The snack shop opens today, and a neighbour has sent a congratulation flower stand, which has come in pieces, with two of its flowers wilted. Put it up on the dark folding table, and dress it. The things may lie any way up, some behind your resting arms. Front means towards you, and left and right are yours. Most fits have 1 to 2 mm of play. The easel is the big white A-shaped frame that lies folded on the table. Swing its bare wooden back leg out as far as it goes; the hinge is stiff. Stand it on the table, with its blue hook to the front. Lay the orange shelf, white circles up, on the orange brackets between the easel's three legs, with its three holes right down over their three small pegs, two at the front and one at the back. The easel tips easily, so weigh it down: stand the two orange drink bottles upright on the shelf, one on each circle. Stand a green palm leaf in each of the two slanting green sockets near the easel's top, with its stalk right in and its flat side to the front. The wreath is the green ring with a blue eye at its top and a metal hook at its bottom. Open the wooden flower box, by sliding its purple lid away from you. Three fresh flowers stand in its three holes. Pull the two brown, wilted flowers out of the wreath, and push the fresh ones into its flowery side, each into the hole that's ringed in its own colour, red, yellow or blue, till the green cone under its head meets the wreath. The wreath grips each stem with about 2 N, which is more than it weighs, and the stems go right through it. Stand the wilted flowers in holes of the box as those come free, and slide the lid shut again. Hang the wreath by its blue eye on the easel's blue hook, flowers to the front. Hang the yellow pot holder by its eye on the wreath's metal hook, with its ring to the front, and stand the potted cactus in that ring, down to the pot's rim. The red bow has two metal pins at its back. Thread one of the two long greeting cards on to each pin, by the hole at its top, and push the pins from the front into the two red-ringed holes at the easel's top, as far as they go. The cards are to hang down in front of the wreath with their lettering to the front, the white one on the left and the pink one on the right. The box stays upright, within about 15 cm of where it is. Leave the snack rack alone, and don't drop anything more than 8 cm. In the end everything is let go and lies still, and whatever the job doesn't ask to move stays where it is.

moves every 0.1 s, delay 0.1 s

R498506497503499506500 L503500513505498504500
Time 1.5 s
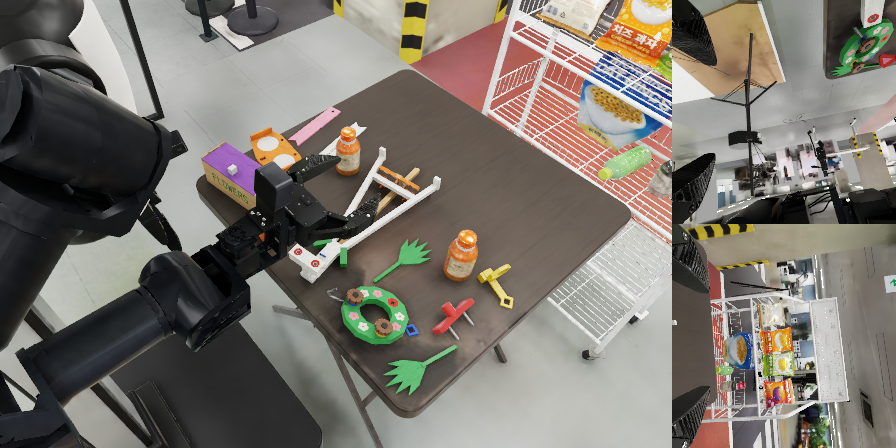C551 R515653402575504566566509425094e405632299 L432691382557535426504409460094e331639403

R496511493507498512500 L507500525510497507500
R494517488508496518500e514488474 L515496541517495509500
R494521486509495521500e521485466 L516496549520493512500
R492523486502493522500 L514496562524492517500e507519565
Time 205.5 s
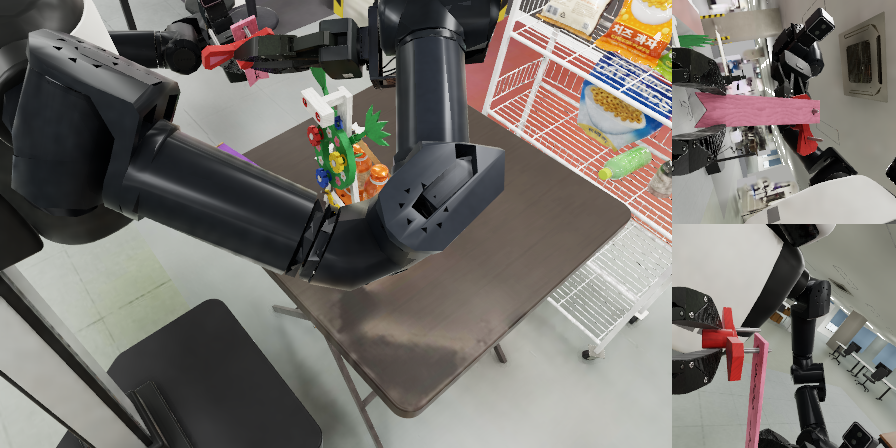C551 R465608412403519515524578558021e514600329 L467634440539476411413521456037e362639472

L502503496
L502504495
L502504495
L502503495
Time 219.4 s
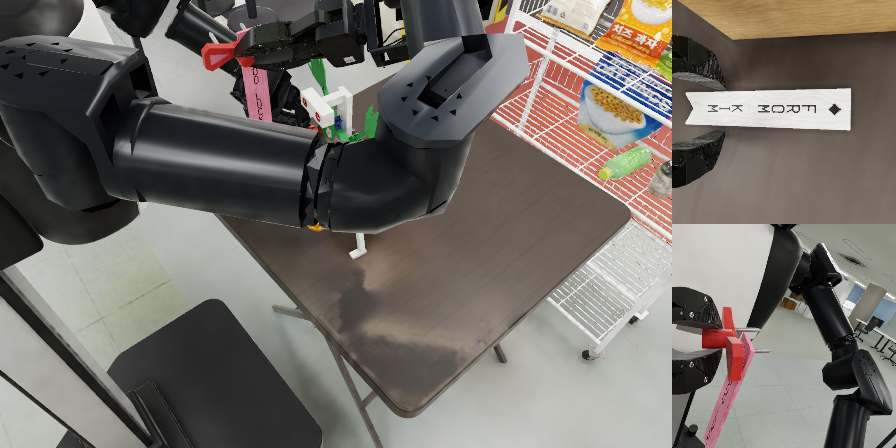C551 R466607411406532511533583544021e518578331 L480746481515598489561500580043e413621473

L498502499501500501464
L498502499500500500464
L498502499500501500464
L498503498
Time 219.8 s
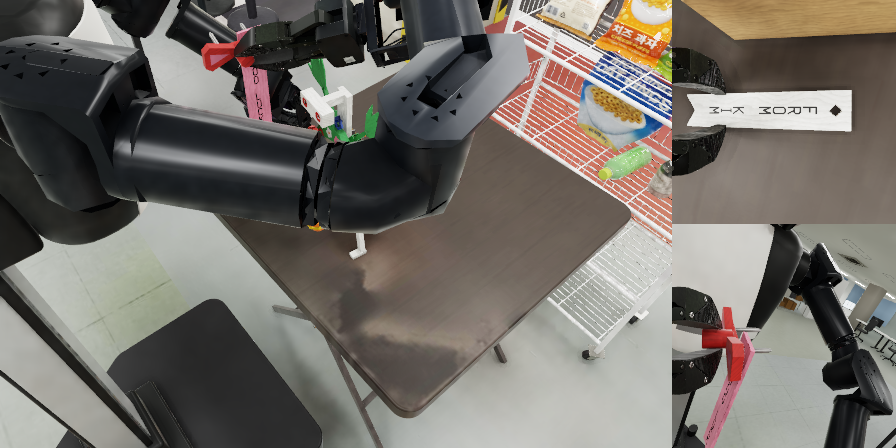C551 R466607411406532511533583544021e518578331 L480746481514598490560500580037e413621473

L498503498
L498502499
L498502499
R497509508500506500490 L498489499
R494518516500512500490 L498475499500500500490
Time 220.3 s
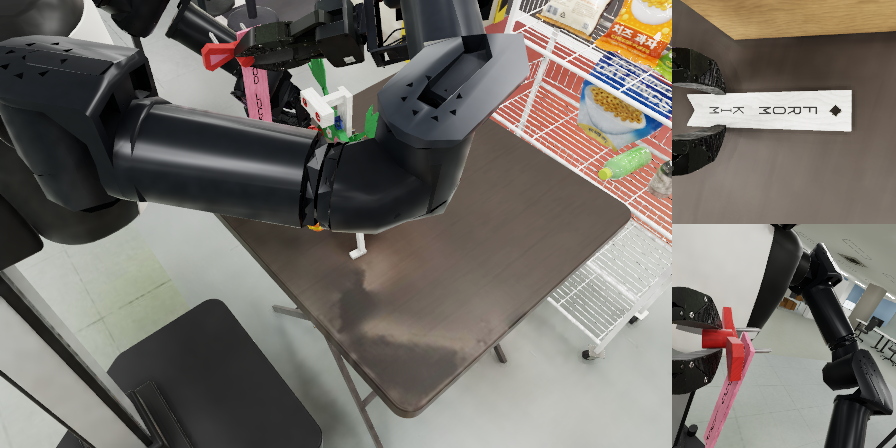C551 R465608412406532512534583544021e518579330 L480746481514598489561500579037e412620474

R493524519499516501490 L498461508492495497490
R493525521499517501490 L497456514485490495490
R492526521499517500490 L492456525481485495490
R491526521499517500490 L493455522478485494490
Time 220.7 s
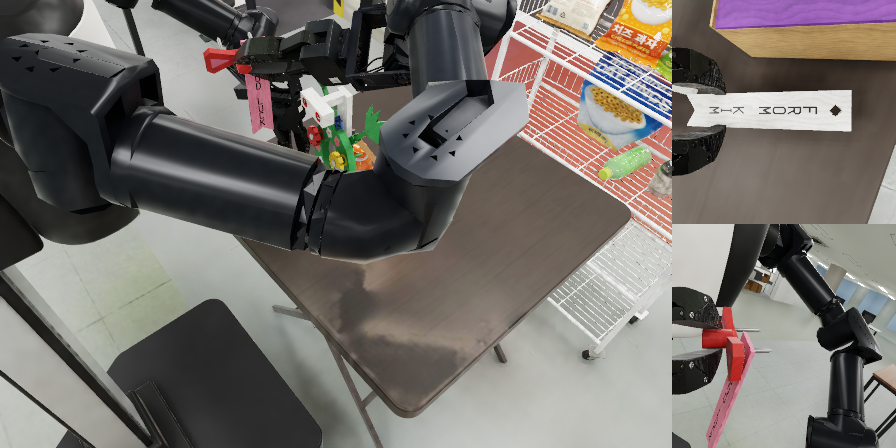C551 R463617421412532534543583534021e517584325 L477731485519595477553510584037e404613486

R490527520499517501490 L493456525477484493490
R490527519499516501490 L492457528477484493490
R489527519498516501490 L491458527478484493490
R488526519499517500490 L491460525478483494490
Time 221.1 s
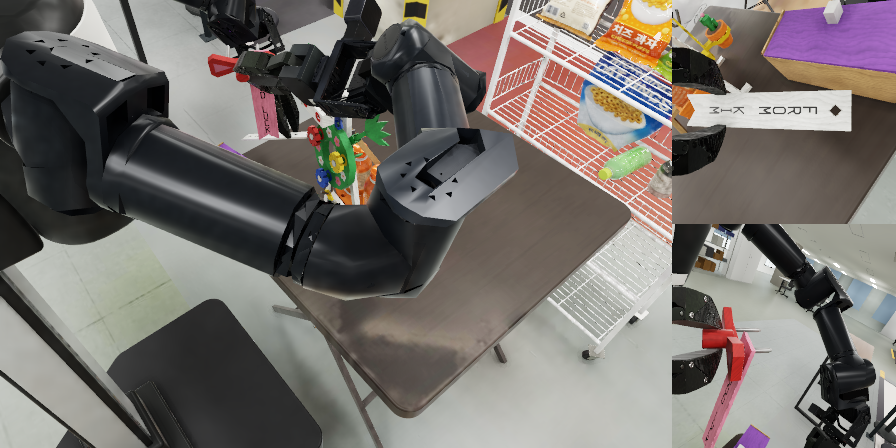C551 R461627431423533555551583521021e514590318 L474713494535581453536535586037e392609493

R487526518499516501490 L491462522477483494490
R486526518499516501490 L492465521477484493490
R487526519499517501490 L492469519478484494490
R486525518499516501490 L492472516478483494490
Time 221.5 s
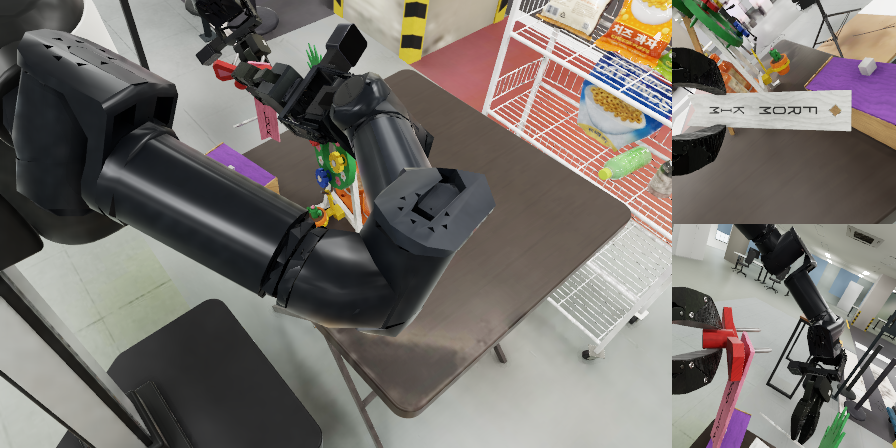C551 R458638440440534573555583506021e511596313 L470698501553558439522561577037e386609494

R486525519499516501490 L493474513477484494490
R485525520499516502490 L492477512477484494490
R484524518499515502490 L495479509477484494490
R486523518499515502490e485540510 L495479507477484494490
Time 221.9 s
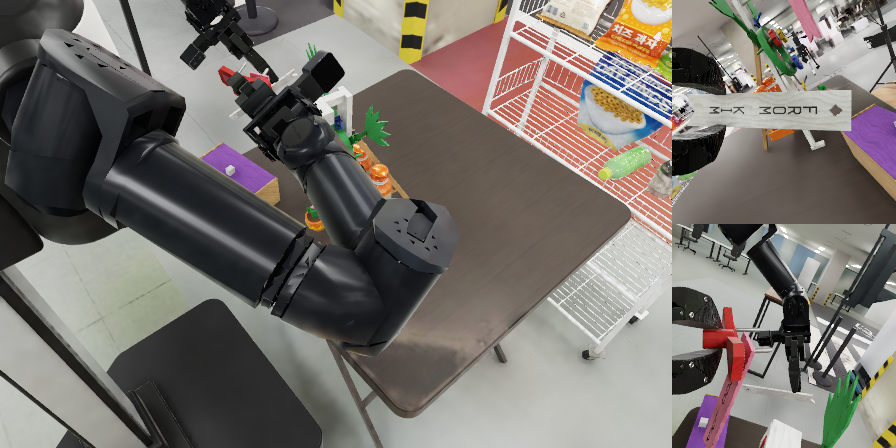C551 R456649449461535585555583491021e508606314 L467686506572532438512582556037e385612493

R488518514500512502490e485535509 L494481506477484495490e486511496
R490513510500509502490 L493481506477484494490
R494506505500504501490 L493483505477484493490
R494502501 L494484502477484494490
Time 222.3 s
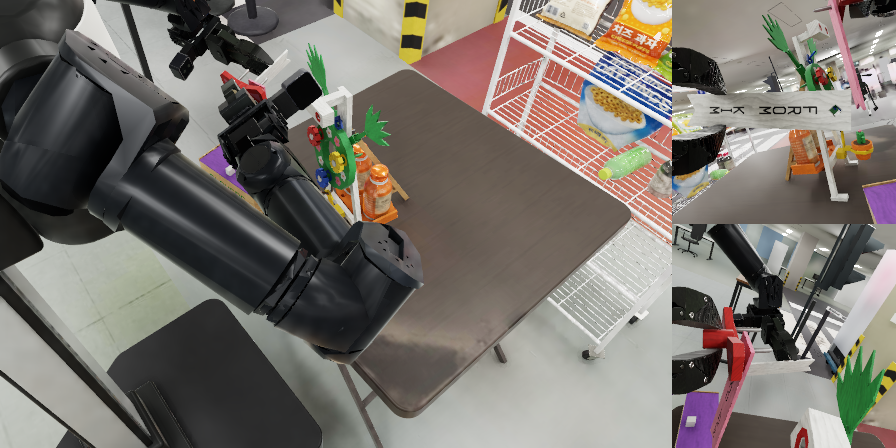C551 R453655455474535590552583482021e504617317 L465678509586506450510595529037e379617491

L495486499477484494490
L494486499477485493490
L494491496476485493490
L495492495476485494490
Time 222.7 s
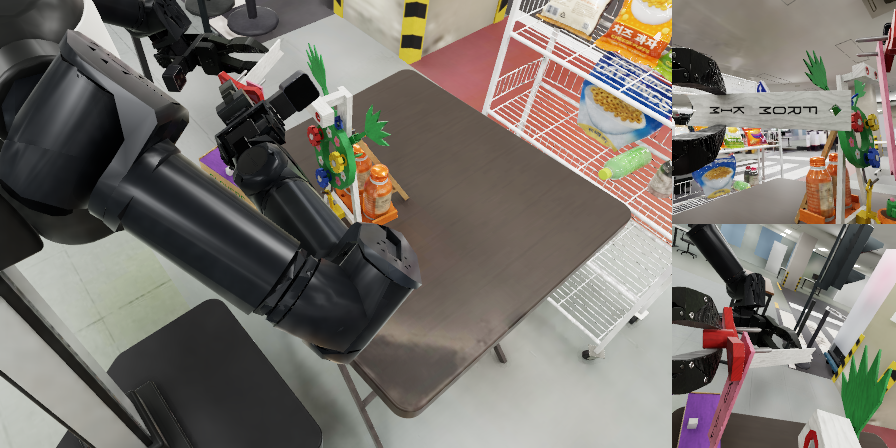C551 R452656455474535590552583482021e504618318 L464672510595485473516599499037e366622488

L494494493476485494490
L494493493477485493490
L495496490477485494490
L495498489476485494490
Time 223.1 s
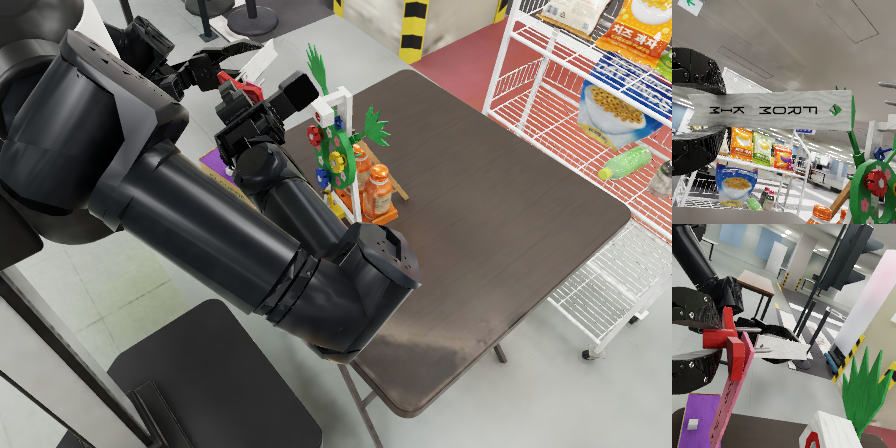C551 R452656455474535590552584482021e504618318 L462669508596472502528592472037e353627482

L496500486476485493490
L497503484476485494490
L498505481476485493490
L498507479476485493490
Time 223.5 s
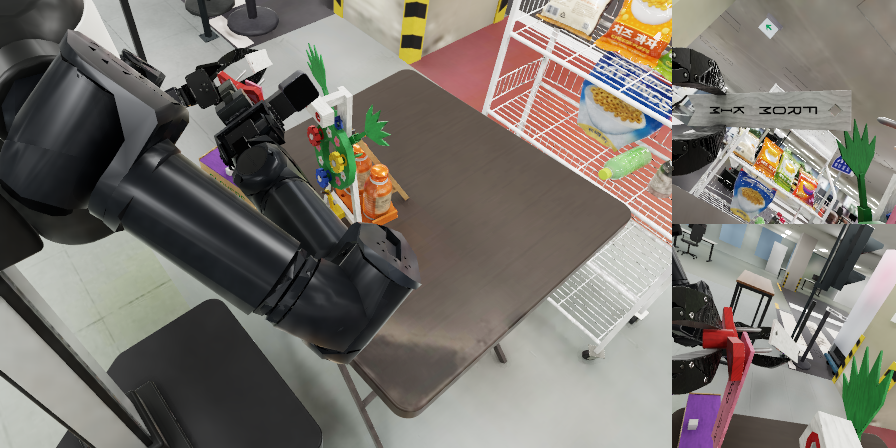C551 R452656455474535590552584482021e504618318 L461669504589470534544576452037e344630475

L500511476476485493490
L500512476476485493490
L500514475476485494490
L499514476476484494490
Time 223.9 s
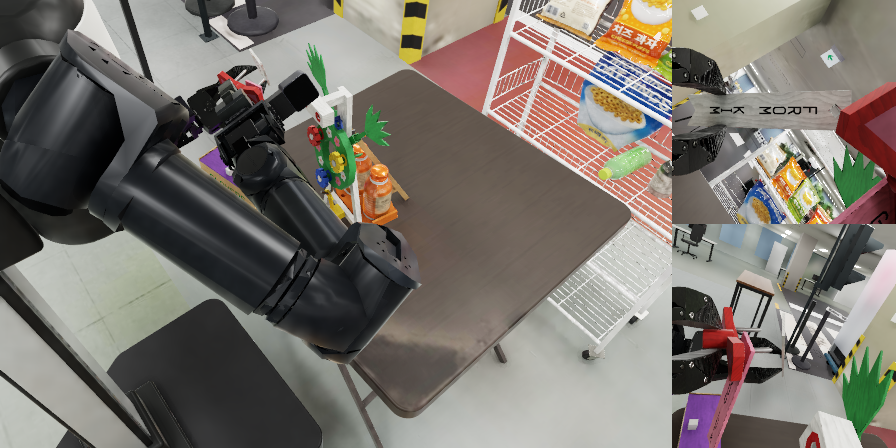C551 R452656455474535590552584482021e504618318 L460674495576478561562552442037e343638464

L500512476478485493490
L501511478479487494490
L496510479484490496490e502514466
L492508478489493497490e498510467
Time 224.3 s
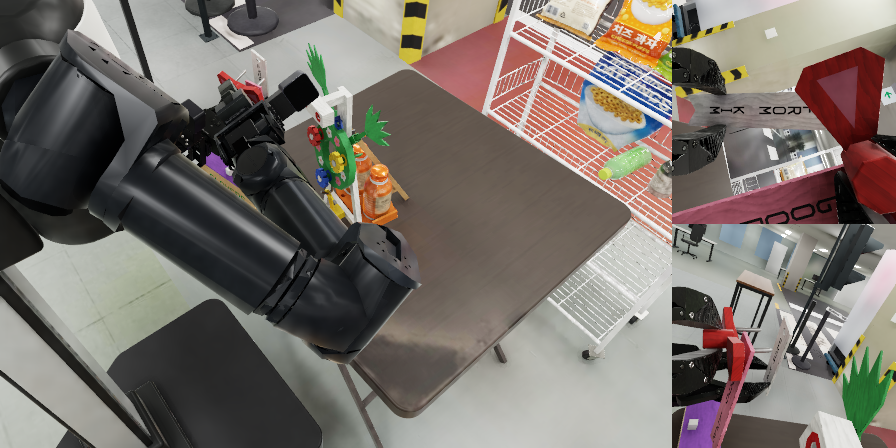C551 R452656455474535590552584482021e504618318 L460679486561494579577529443037e345645452

L488508481495496499490
L489505486
L494502493
L498502496
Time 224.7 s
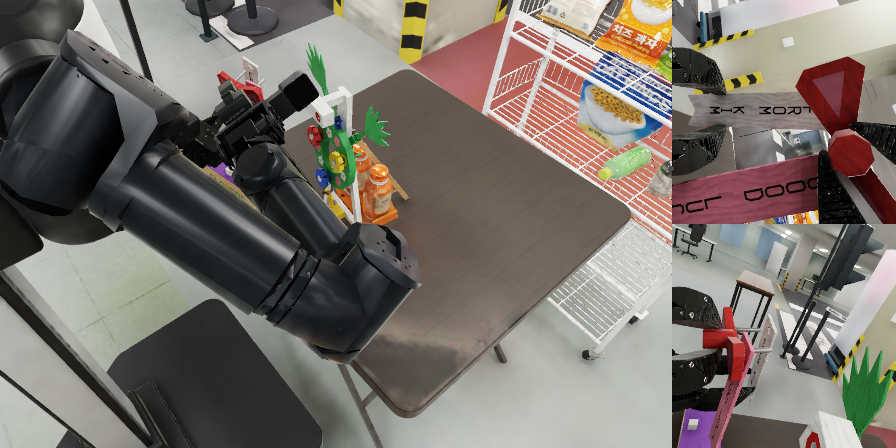C551 R452656455474535590552584482021e504618318 L456681480557498582580524445037e343647444

hold
hold
L498500500499499500490
L496500500499498500490
L496500498
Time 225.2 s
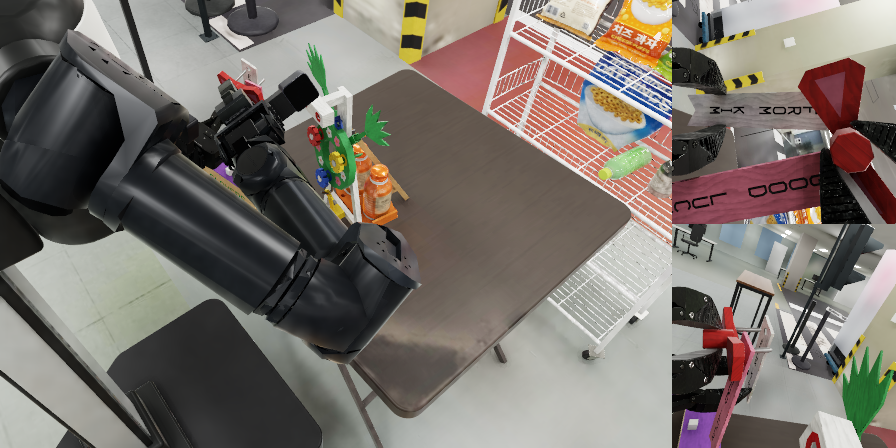C551 R452656455474535590552584482021e504618318 L456681479557499582580524445037e343647444

L496501496e496501488
L497501496e496501487
L496502496
L496501497
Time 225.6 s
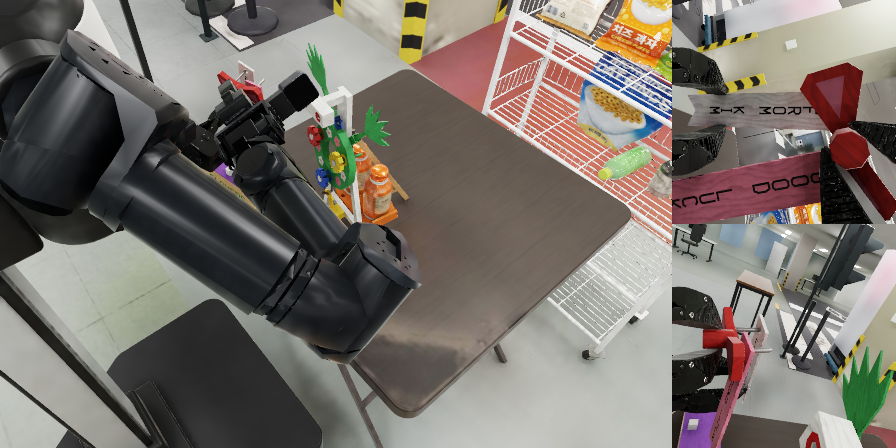C551 R452656455474535590552584482021e504618318 L454682478556499583581524446037e342647441

L497501497
L496501496
L496502494e496500488
L497502495e496500487
